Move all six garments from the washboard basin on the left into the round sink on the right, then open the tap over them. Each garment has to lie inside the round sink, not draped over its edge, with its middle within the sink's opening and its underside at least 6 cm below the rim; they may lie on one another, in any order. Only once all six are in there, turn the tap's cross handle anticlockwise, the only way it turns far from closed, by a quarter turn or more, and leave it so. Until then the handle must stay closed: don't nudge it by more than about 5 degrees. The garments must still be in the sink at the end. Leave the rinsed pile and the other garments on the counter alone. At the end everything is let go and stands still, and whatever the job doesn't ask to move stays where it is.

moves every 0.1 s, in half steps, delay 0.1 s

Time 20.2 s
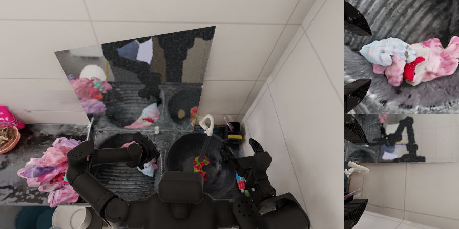C558 R565696347488528595599499513106e592700208 L468818360495600496578506562087e397729328

L487504499497496503500
L487504499
L489504499499498502500
L489502499499496502500
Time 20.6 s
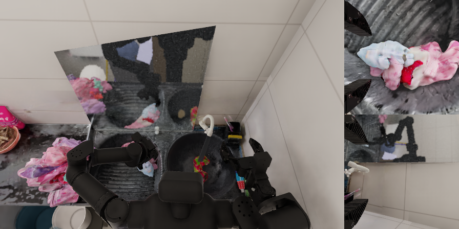C558 R565696347488528595599499513106e592700208 L465819360494600495577508564087e397729328

L491502498
L496502499
hold
hold
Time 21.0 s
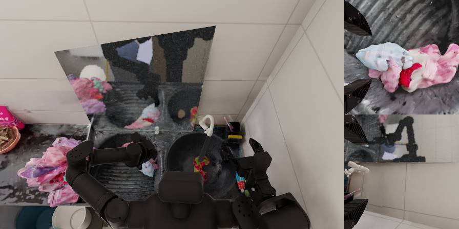C558 R565696347488528595599499513106e592700208 L464819360493600494575509565087e397730327

hold
L498530494497500503500
L497558488
L498568484
L498544486
L500534492
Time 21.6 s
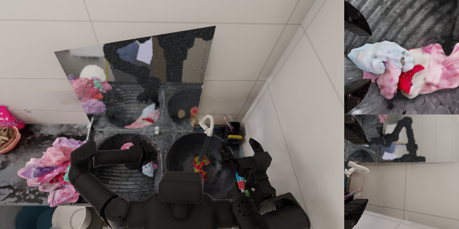C558 R565696347488528595599499513106e592700208 L463830358491599493575511565087e398734328

L499536496
L496536495
L498528494
L501522496
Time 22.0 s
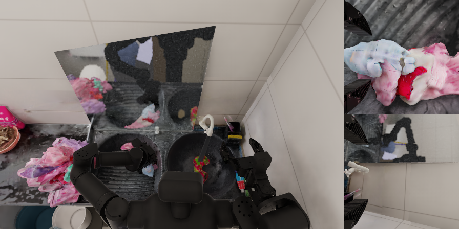C558 R565696347488528595599499513106e592700208 L463835358491599493575511565087e399736328

L501518496
L501516496
L501514496
L501512498
